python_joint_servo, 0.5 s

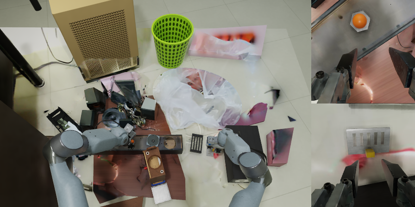R joints 7 57 -98 44 35 -7 -38, 541 -382 49, 9 -1 -100, 99 -10 9, 34. L joints -32 -64 117 -80 -122 27 -9, 517 180 160, 15 -7 -99, -53 -85 -2, 43. Camera 74 -16 1528, 48 3 -88, 2 -100 -2
right.servo_j([0.117, 0.995, -1.708, 0.761, 0.609, -0.127, -0.660])
right.gripper.move(0.034)
left.servo_j([-0.555, -1.125, 2.040, -1.402, -2.135, 0.465, -0.154])
left.gripper.move(0.043)

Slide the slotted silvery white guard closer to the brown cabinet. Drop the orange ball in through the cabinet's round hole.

left.servo_j([-0.557, -1.184, 2.084, -1.301, -2.179, 0.474, -0.078])
left.gripper.move(0.044)
